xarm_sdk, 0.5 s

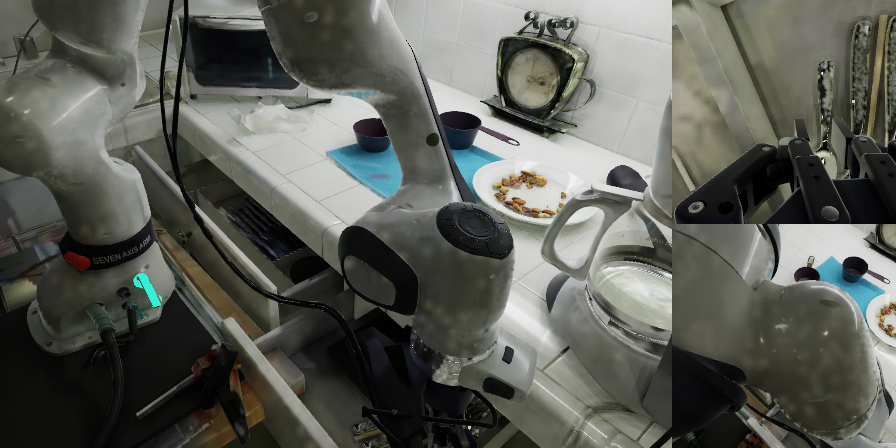R 191 -492 83, 0 -1 -100, 37 93 -1, 24. Camera -131 -672 691, 52 60 -60, 76 -65 1
arm.set_servo_cartesian([190.6, -492.0, 83.2, -179.3, 0.3, 158.0])
arm.set_gripper_position(235)

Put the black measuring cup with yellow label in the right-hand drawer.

arm.set_servo_cartesian([176.2, -465.6, 196.4, -179.9, -0.3, 158.3])
